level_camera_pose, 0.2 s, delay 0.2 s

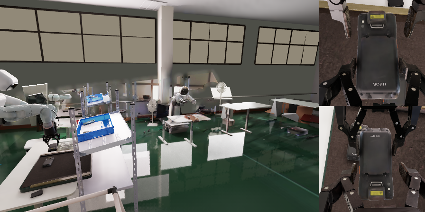R -1002 664 1415, -23 88 41, 87 0 49, 72. L -1019 706 1443, 33 74 -59, -87 0 -50, 70. Camera 938, 0 21 98, 100 0 0
R249666604477588541587500549072 L245676611533574441413500450070

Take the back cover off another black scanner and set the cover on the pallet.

R248674605476587543588501548071 L245676611533574441413500450045
